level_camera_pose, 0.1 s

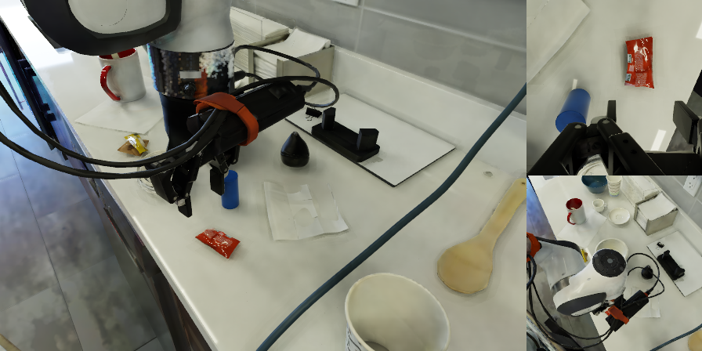R -87 333 363, -5 100 -2, -63 -4 -77, 58. Camera 406, 0 63 78, 100 1 0
R478583341495600498437496423058

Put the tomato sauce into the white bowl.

R481582337498600499440498420058
